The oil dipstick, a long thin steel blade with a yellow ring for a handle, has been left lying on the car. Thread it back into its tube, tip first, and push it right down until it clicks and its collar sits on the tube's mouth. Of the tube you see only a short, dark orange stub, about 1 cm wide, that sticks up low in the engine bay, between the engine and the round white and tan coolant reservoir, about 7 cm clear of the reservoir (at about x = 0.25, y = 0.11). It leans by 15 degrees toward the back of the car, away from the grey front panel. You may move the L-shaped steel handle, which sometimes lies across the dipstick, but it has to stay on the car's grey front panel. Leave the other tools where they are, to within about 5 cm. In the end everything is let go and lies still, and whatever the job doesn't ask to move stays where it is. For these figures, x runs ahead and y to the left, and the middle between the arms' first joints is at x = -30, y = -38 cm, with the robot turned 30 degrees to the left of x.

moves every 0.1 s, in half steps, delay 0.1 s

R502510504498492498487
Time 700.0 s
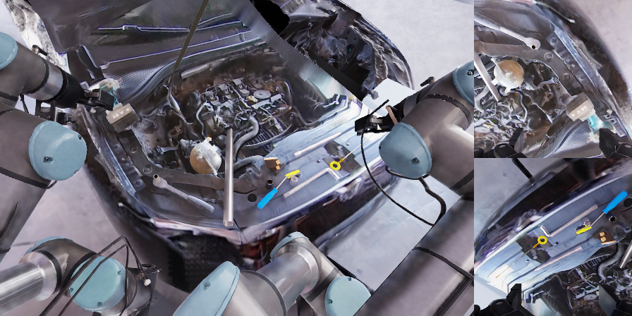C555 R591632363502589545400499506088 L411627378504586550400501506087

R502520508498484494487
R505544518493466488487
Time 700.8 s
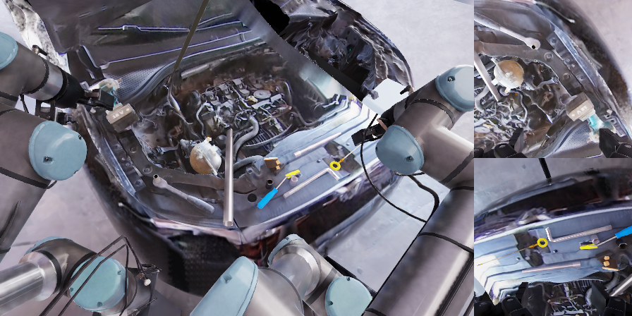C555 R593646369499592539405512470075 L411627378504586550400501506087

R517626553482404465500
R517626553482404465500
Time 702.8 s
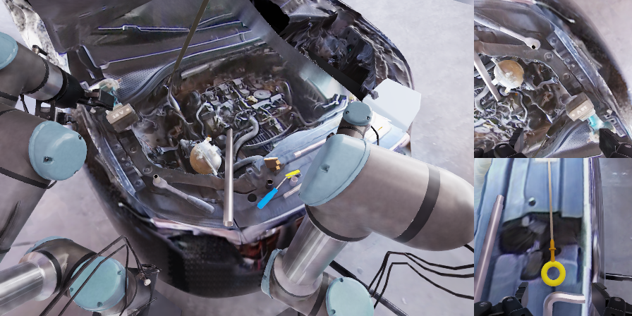C555 R602713397520597516561501421075 L411627378504586550400501506087

R500506502
R500504502
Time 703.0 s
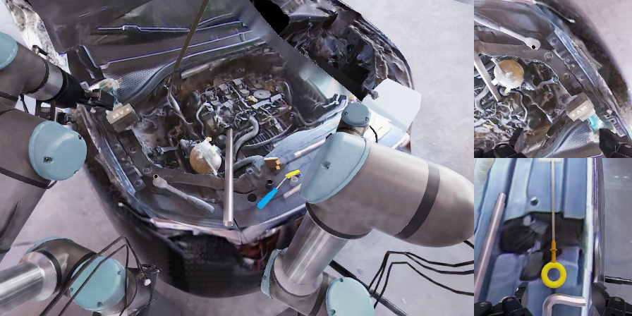C555 R603714398520597516563500422075 L411627378504586550400501506087

hold
hold
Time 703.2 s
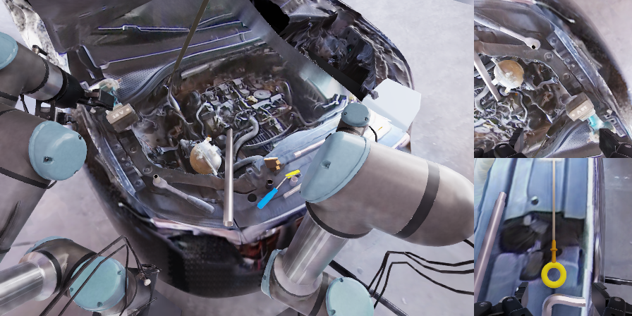C555 R603714398520597516563500423075 L411627378504586550400501506087

hold
hold
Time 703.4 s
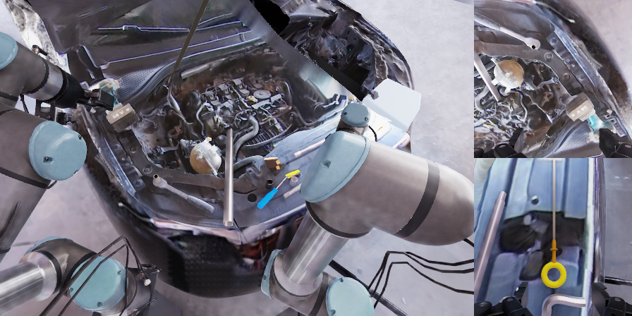C555 R603715398520597516564499423075 L411627378504586550400501506087

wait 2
R502512504
R504524508
R509550515
R513570521
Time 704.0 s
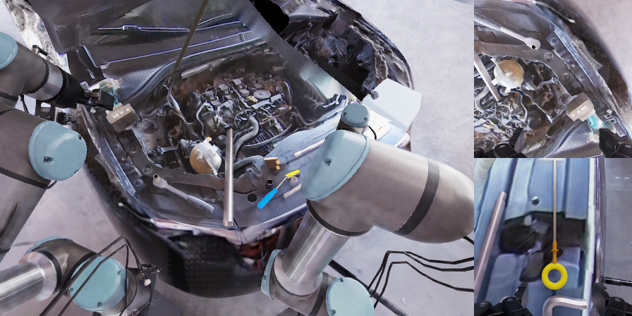C555 R603716398520597516564499423075 L411627378504586550400501506087

R513580521
R511580517
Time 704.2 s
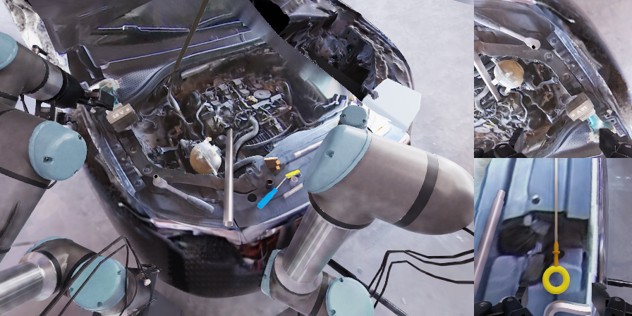C555 R603720400520597516564499423075 L411627378504586550400501506087

R509570511
R506558506
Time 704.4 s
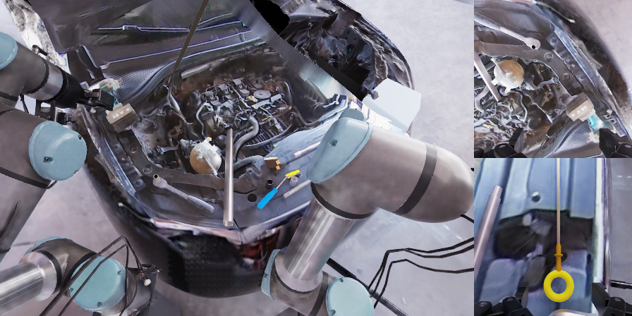C555 R604724401520597516564500423075 L411627378504586550400501506087

R504540500
R502526498
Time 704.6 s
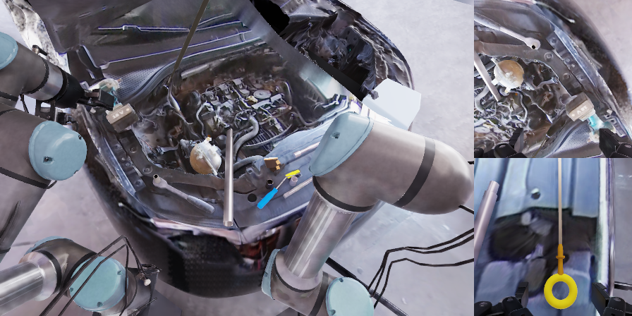C555 R605729402520597516564500423075 L411627378504586550400501506087

R500514498
R500508498
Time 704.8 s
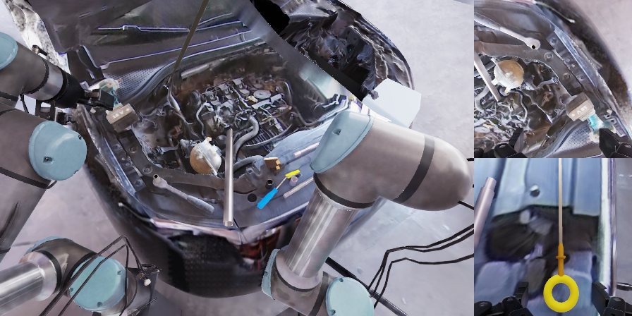C555 R605730402520597516564500423075 L411627378504586550400501506087

R500506498
R500504498
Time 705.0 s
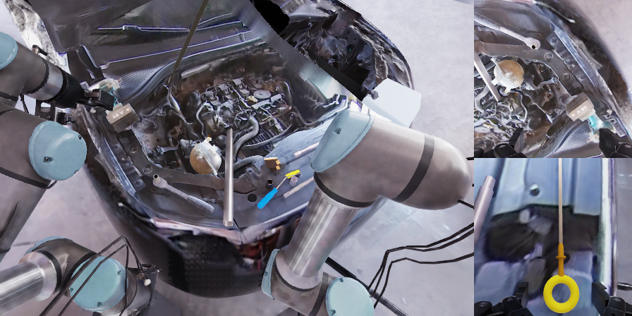C555 R605730402520597516564499423075 L411627378504586550400501506087

hold
hold
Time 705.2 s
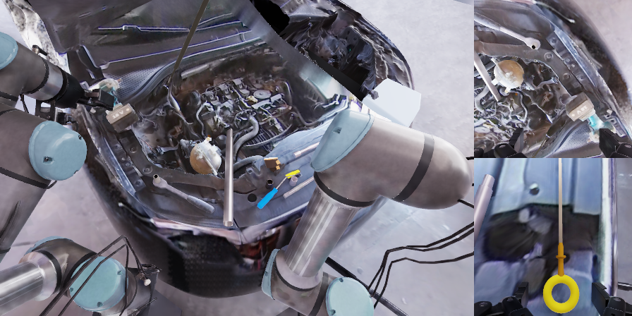C555 R605730402520597516564499423075 L411627378504586550400501506087

hold
hold
R500496500500498500460
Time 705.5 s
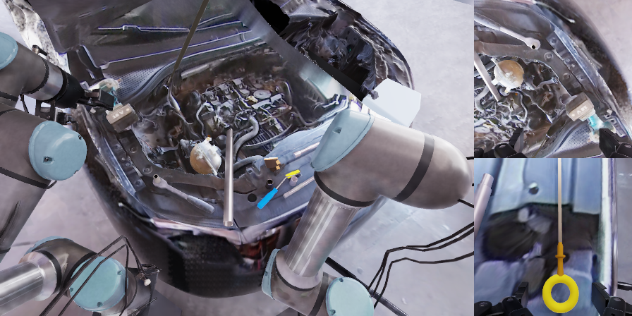C555 R605731402520597516564499423075 L411627378504586550400501506087

R500496500500498500460
R500496500500498500460
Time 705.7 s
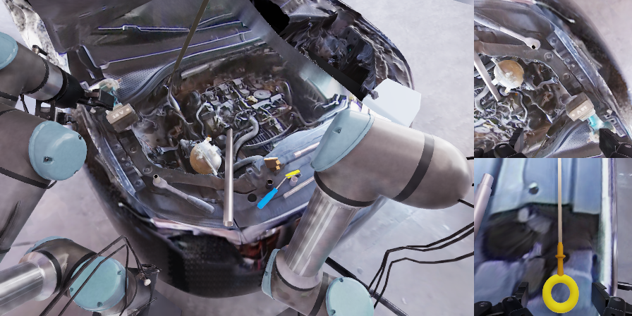C555 R605731402520597516564499423075 L411627378504586550400501506087

R500496500
R500498500500500500460
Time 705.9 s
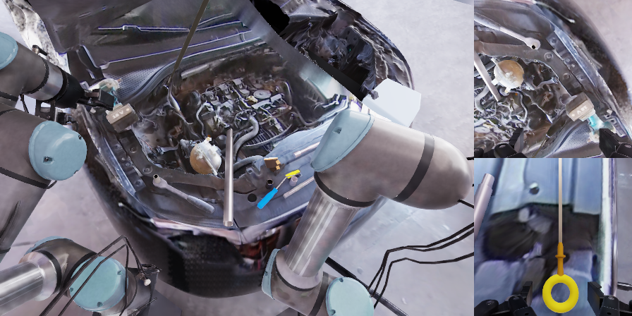C555 R605730402520597516564499423059 L411627378504586550400501506087

R500498500500500500460
R500500500500500500460
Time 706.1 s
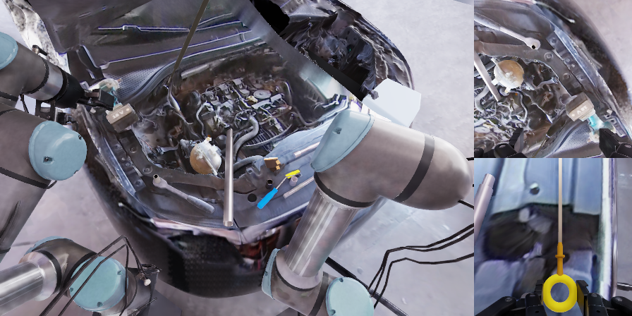C555 R605730401520597516564499423041 L411627378504586550400501506087

R500500500500500500460
R500500500500500500460
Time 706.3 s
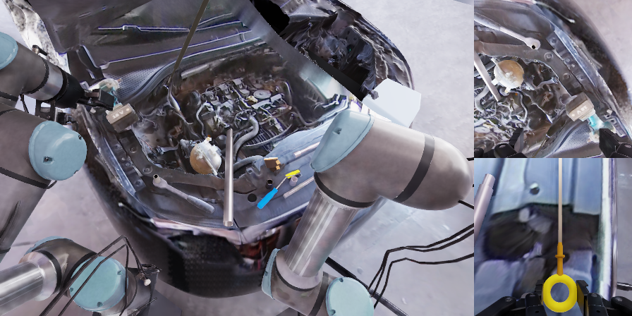C555 R605730401520597516564499423041 L411627378504586550400501506087

hold
R494482504
R488462507
R473420516
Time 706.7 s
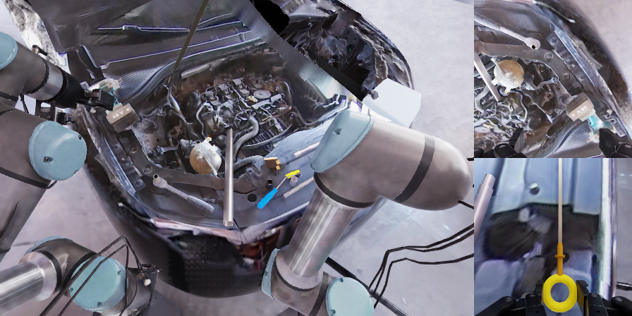C555 R605730401520597516564499423041 L411627378504586550400501506087

R457384525
R432348536
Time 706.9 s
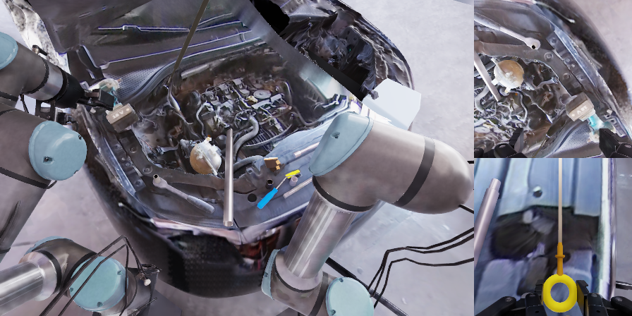C555 R603724403520597516564500423041 L411627378504586550400501506087

R411324548500502500490
R389316557500504504490
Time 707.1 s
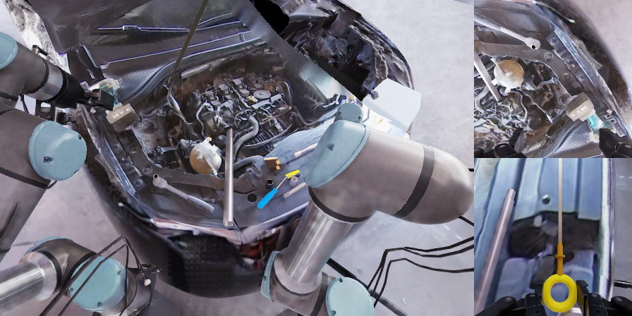C555 R600718404520597516564500423041 L411627378504586550400501506087

R374314564498508508490
R360320571497512514490
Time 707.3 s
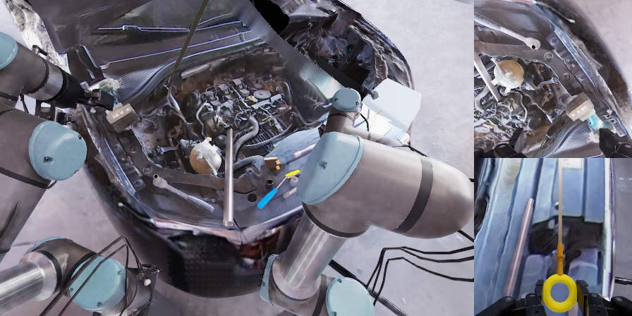C555 R594707408519597516564500423041 L411627378504586550400501506087

R350328573495516520490
R345338578494522528490
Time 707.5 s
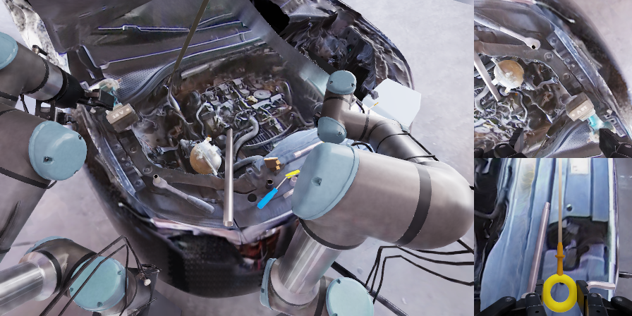C555 R586696412517597515562501421041 L411627378504586550400501506087

R341346578494526534490
R337358578492530539490
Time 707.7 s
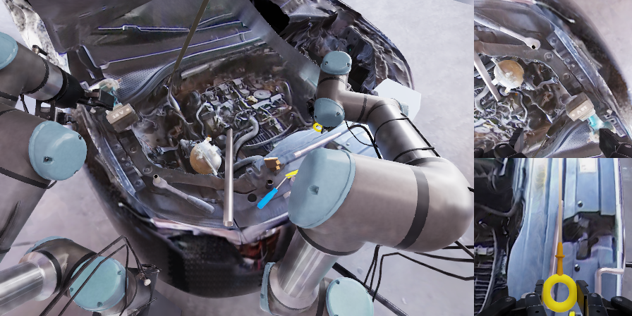C555 R577686417513598513559504419041 L411627378504586550400501506087

R335366580491532543490
R335376580489534547490
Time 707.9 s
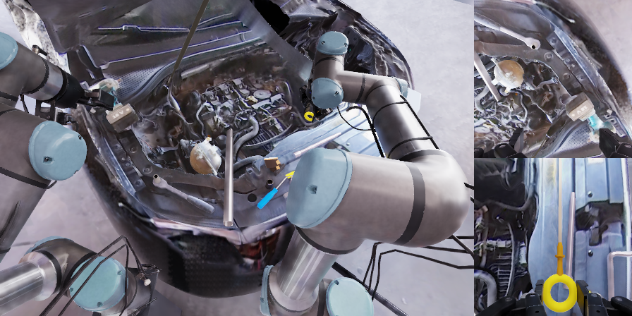C555 R565675423503599511552508415041 L411627378504586550400501506087

R333384581487536549490
R333392583487538553490
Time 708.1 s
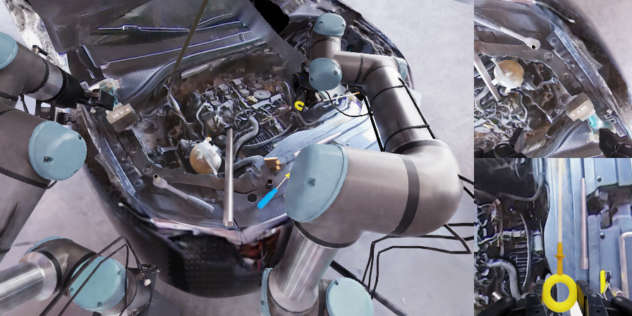C555 R557669427497599509546510412041 L411627378504586550400501506087

R333398583487540555490
R331406585487542555490
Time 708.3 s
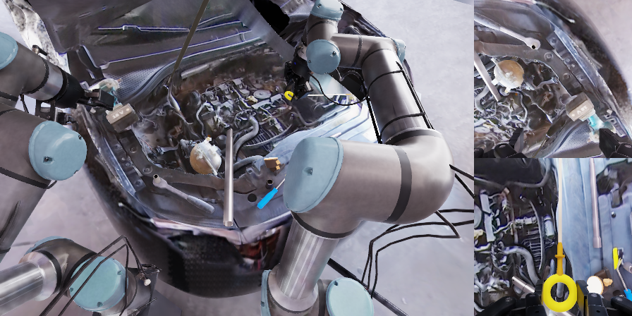C555 R545661433484598507536513407041 L411627378504586550400501506087

R331412585486544557490
R329420585486544559490
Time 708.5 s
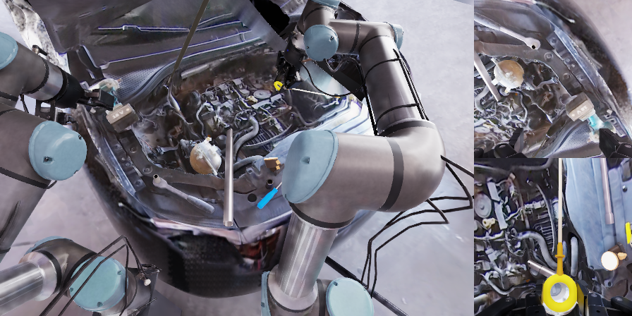C555 R538657437476597507528514405041 L411627378504586550400501506087

R329426587486544559490
R327436587486544561490
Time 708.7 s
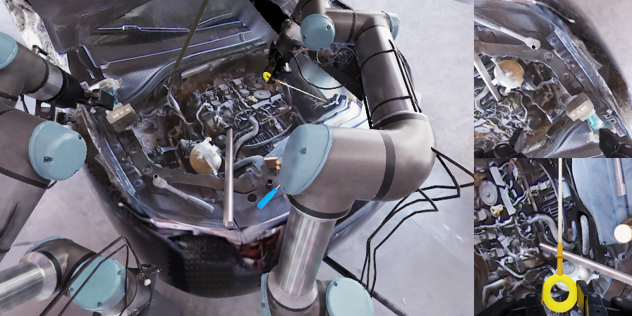C555 R525651443462592507515514402041 L411627378504586550400501506087

R327442589486544561490
R327454589486546563490
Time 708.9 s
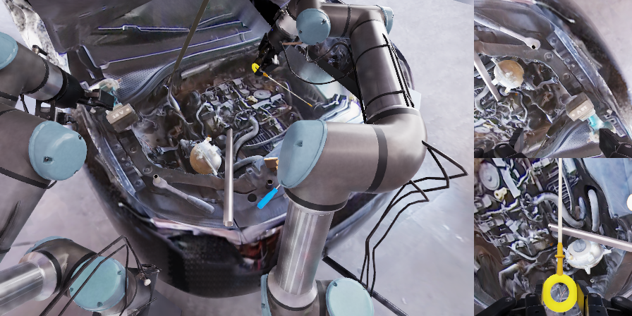C555 R517648447454588508506513401041 L411627378504586550400501506087

R325462591486546563490
R325476591486546563490
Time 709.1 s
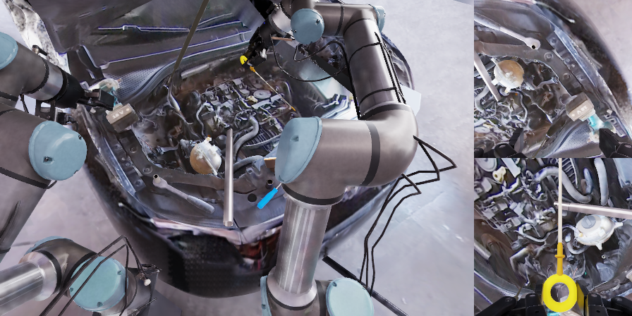C555 R507645453444582511495510401041 L411627378504586550400501506087

R323488591486544561490
R321510591486542559490
